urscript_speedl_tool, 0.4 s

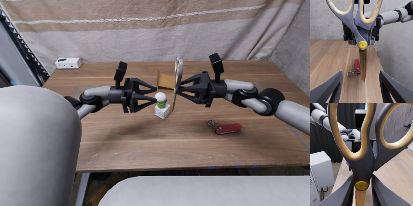R 74 308 356, -100 0 0, 0 0 100, 23. L -5 333 357, 100 0 0, 0 -1 -100, 50. Base. Camera 571, 0 72 69, 100 0 0

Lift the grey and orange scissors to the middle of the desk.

speedl(in_tool([0.003, -0.003, 0.003, 0.01, 0.01, 0.00]), a=5) # right
rq_move(231) # right
speedl(in_tool([-0.004, -0.006, 0.013, 0.02, -0.01, 0.02]), a=5) # left
rq_move(114) # left
set_base([0.000, 0.000, 0.000])
